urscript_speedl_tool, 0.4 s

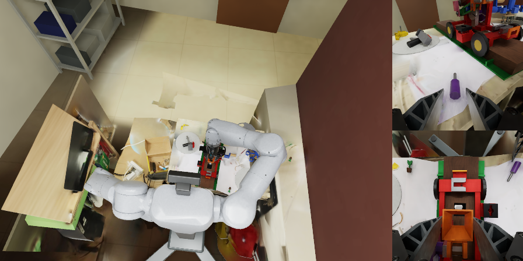R 111 1225 475, -2 96 -27, -98 4 20, 36. L -62 1342 378, 53 42 74, 79 8 -61, 29. Camera 1355, 2 88 48, 100 -2 0

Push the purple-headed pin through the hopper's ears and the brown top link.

speedl(in_tool([0.000, 0.000, 0.000, 0.00, 0.00, 0.00]), a=5) # right
rq_move(255) # right
speedl(in_tool([-0.001, 0.000, 0.004, 0.00, 0.00, -0.01]), a=5) # left
rq_move(174) # left
